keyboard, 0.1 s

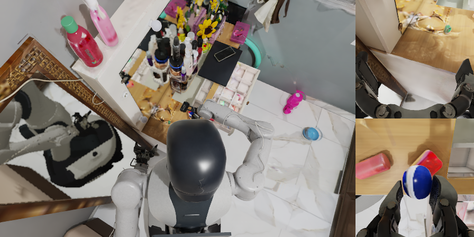R 97 1257 419, -30 94 15, 45 0 89, 43. L -211 1225 217, 12 25 96, 99 0 -12, 121. Camera 1449, -1 95 30, 100 1 0

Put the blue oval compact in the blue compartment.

R> d14 w3 e4 x43
